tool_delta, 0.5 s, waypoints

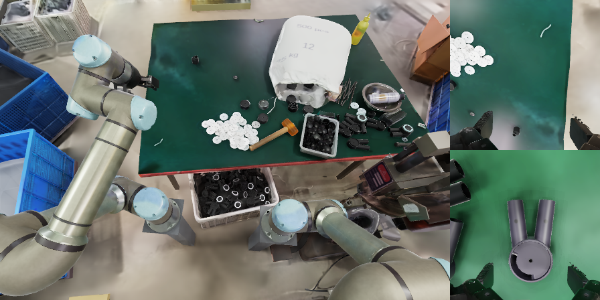R 410 1102 -377, 0 100 0, 48 0 88, 87. L -300 630 606, 5 88 48, -100 2 8, 88. Camera 1050, 1 88 47, 100 -1 0

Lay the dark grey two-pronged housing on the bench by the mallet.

R507501534500500500496
